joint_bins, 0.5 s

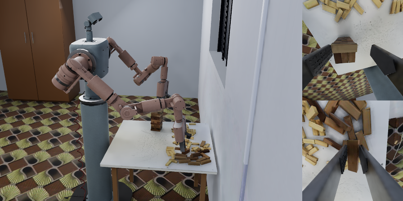R joints -42 89 72 -52 17 88 23, 589 -215 79, 15 8 -98, -15 -98 -11, 24. L joints -132 -91 141 -94 -43 114 -53, 429 171 185, -7 -13 -99, -21 -97 14, 82. Camera 562 -1776 946, -10 93 -34, 99 10 0

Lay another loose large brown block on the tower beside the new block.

150 128 170 162 154 150 143 39 135 133 92 115 114 102 140 255
